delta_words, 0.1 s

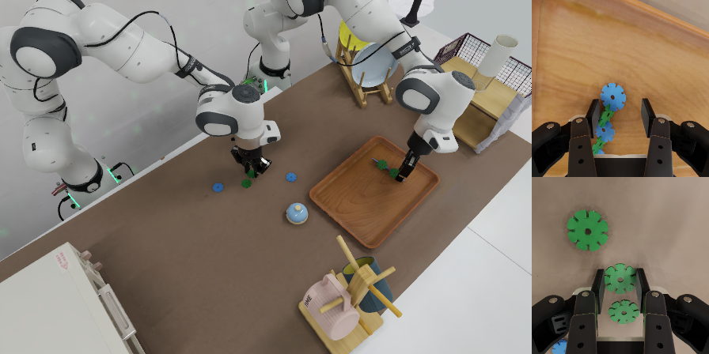R -52 945 650, 1 100 0, 87 -1 -50, 33. L 427 920 622, -19 97 -18, -49 -25 -84, 49. Camera 957, 0 83 55, 100 1 0

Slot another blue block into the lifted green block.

R up 4 near 1 tipaway 0 close 33 L right 5 up 27 away 4 cw 2 tipright 1 close 7
